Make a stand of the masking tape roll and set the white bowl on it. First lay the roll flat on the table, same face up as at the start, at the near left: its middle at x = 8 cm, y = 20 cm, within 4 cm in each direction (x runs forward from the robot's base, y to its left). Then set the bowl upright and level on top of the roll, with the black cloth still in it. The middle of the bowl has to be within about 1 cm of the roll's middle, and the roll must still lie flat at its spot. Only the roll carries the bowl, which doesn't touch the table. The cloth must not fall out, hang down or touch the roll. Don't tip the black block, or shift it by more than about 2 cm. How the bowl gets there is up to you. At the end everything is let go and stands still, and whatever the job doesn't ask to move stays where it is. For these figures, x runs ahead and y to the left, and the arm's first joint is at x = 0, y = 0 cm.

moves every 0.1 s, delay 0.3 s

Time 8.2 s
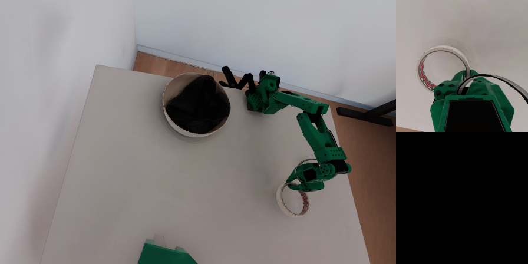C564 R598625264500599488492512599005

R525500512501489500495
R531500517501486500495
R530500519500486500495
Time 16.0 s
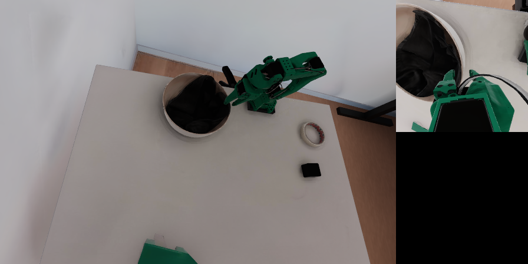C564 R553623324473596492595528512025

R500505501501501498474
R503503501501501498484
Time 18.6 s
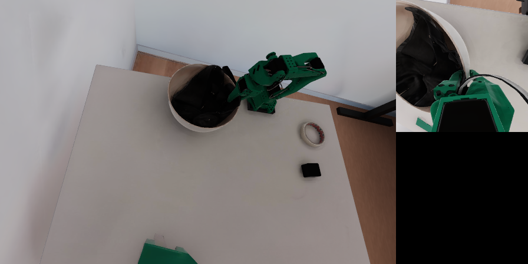C564 R552619325467594491593533513011

hold
R504499490500493500490
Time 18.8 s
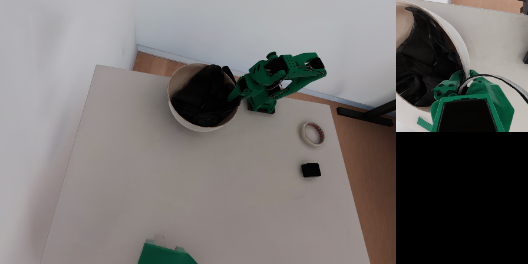C564 R552618325467594491593534513011

R508498480500485500490
R513498474500480500490
R515497474500479500490
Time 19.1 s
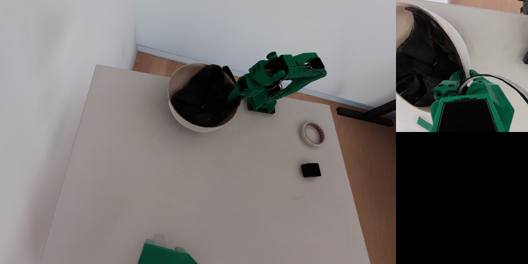C564 R552618325467594491593534513011

R517498476501479500490
R518498477501479500490
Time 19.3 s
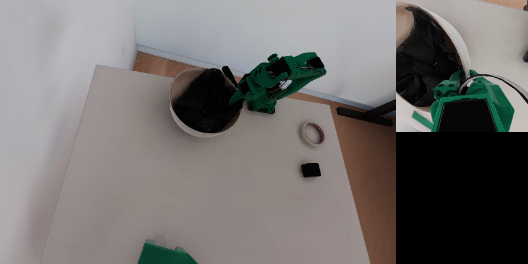C564 R554618321467594487591535523011

R520499478501479500490
R521499479501479500490
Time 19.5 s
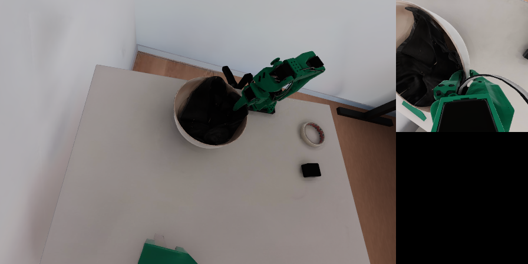C564 R556617316469594483587535536011

R523500481501479500490
R524501483501479500490
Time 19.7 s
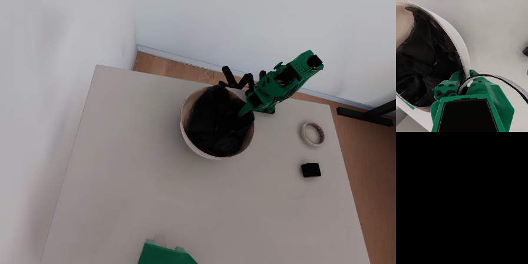C564 R560617312472594479580535548011

R525501485501479500490
R526501487501479500490
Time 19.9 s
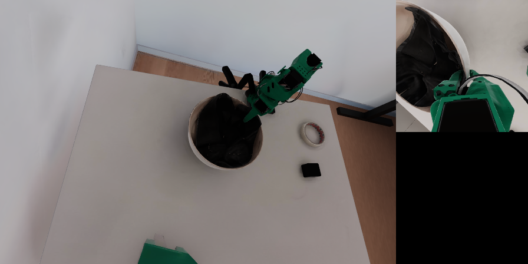C564 R564616308475593475573535559011

R528502490502479499490
R528502491502479499490
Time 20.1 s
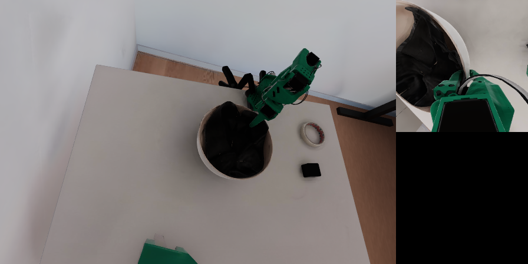C564 R568616304478593471564537568011

R528503494502479499490
R528503496502479500490
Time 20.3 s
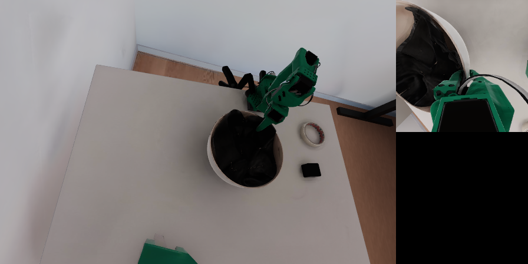C564 R573615302482593468553537576011

R529503498502479500490
R529504500503479500490
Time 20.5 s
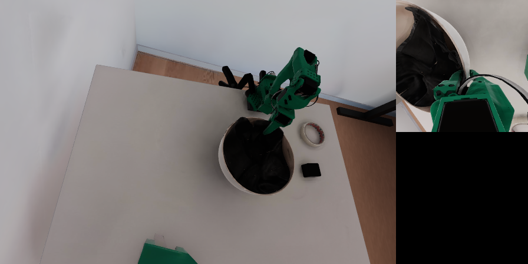C564 R578615300487593466542537583011

R528504502503479500490
R528504504503479500490
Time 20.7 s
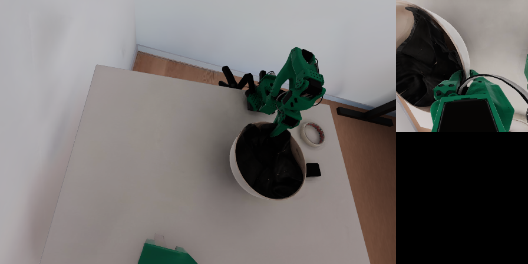C564 R583615298491592463530538588011

R527504507503479500490
R527504509503479501490
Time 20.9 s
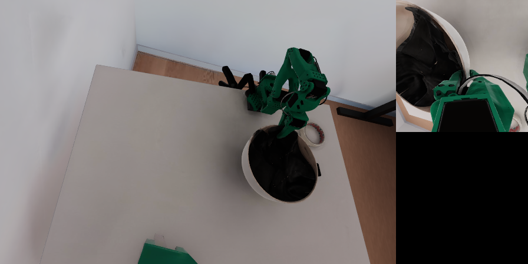C564 R589615298497593462517538591011

R526505510503479501490
R525505512503479501490
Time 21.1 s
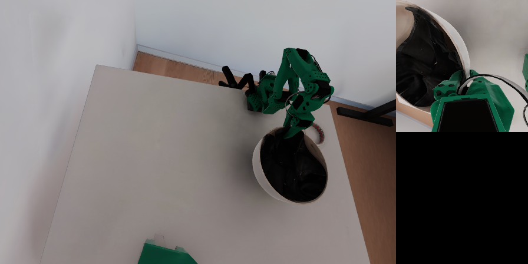C564 R594614298502593462504538592011

R523505514503479501490
R522506516504479502490
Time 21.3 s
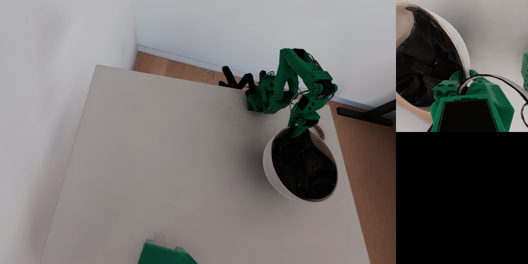C564 R599614299507592462491538592011

R521506517504479502490
R520506519504479502490
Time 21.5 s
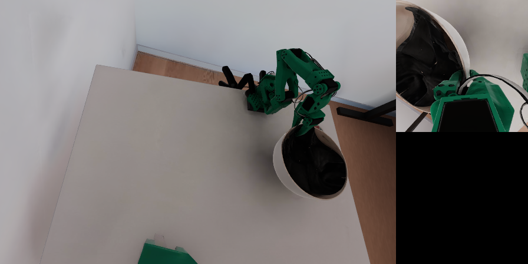C564 R604614301513592463478539590011

R519506520503479502490
R517507521503479502490
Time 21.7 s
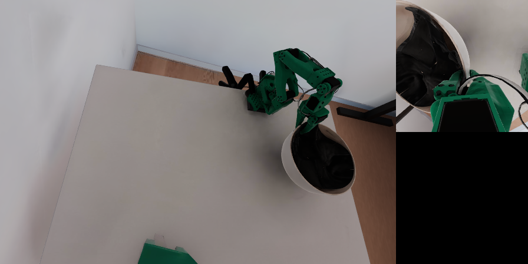C564 R608614304518592466466538586011

R514509522503479503490
R513510523503479503490
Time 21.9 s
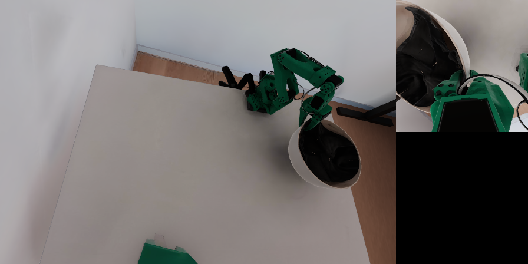C564 R613614307523592469454538580011

R507508515503487503490
R505508514503489503490
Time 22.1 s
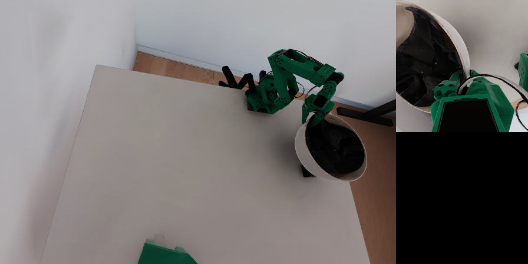C564 R615614309526592471446539574011

R504507515502488503490
R505508516502486504490
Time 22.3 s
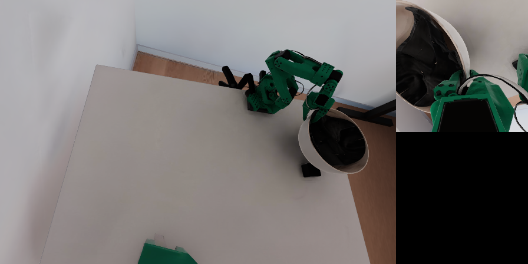C564 R619614314530592476434538565011

R502508511502492504490
R500508509502494504490
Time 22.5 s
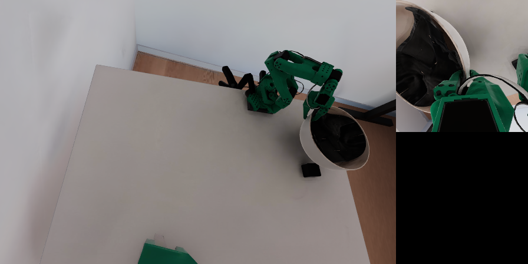C564 R619614315531592477432539562011

R500508509502493504490
R500507510502492503490
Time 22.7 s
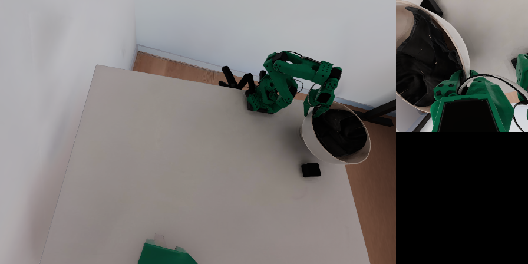C564 R621615318533592480426539555011

R500507510502493503490
R500508510502493504490
